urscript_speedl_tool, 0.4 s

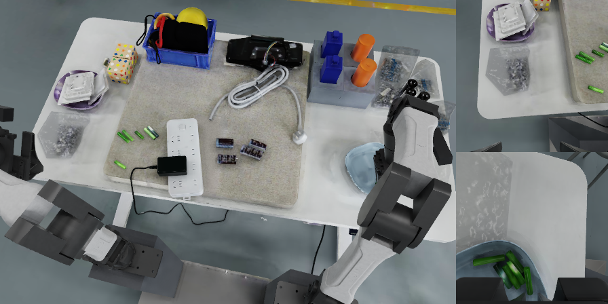R 393 831 298, 34 88 -31, -10 -30 -95, 15. L -456 700 290, 14 83 55, 97 -1 -23, 73. Camera 873, 0 91 42, 100 0 0

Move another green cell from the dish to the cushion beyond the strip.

speedl(in_tool([-0.010, -0.005, 0.024, -0.07, -0.02, -0.04]), a=5) # right
rq_move(203) # right
speedl(in_tool([0.000, 0.000, 0.000, 0.00, 0.00, 0.00]), a=5) # left
rq_move(2) # left
